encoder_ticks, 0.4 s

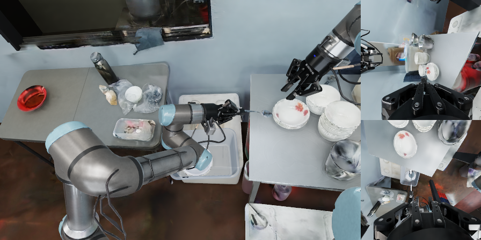R joints 83 -80 70 -65 -61 -119, 528 -205 398, -17 51 -85, -95 -31 0, 32. L joints 51 -61 108 -202 -120 -77, 557 -64 248, 28 -89 -36, -11 34 -93, 3. Camera -7 -6 1072, 53 18 -83, 9 -98 -16
2990,1141,2845,1306,1351,692,32,2624,1354,3275,-253,677,1173,3

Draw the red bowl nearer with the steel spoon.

2950,1109,2754,1446,1340,649,32,2624,1354,3275,-253,677,1173,0
